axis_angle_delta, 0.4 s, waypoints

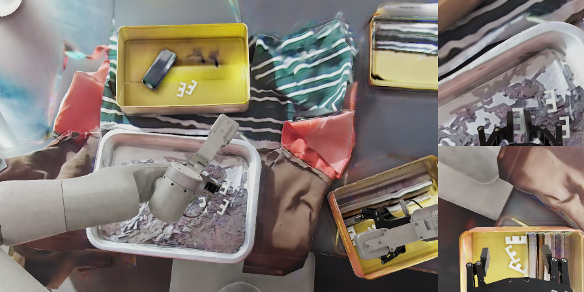R 214 -215 101, -17 37 -91, 91 41 0, 69. L 314 132 49, 25 -12 -96, -45 -89 -1, 13. Camera 186 86 1000, 21 2 -98, 8 -100 0

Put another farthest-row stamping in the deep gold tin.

right position: 0.0 0.0 0.0; rotation: -0.07 -0.86 -0.51 0.1; gripper: 7.0
left position: 15.2 1.4 6.0; rotation: -0.13 -0.02 0.99 2.1; gripper: 1.2
